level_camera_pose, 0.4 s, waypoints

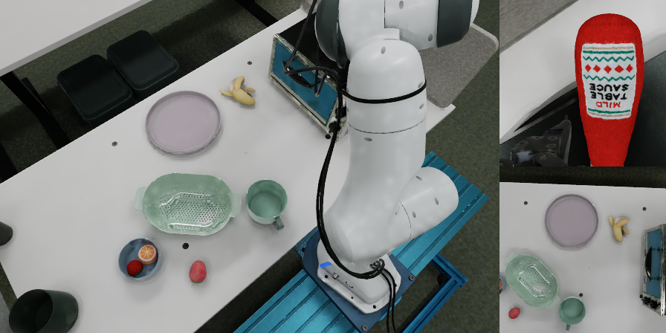R 355 696 881, 0 100 -1, 16 -1 -99, 83. Camera 1008, 0 89 45, 100 0 0
R589674470500600499516499401083

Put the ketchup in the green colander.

R590693471500600500516500401083
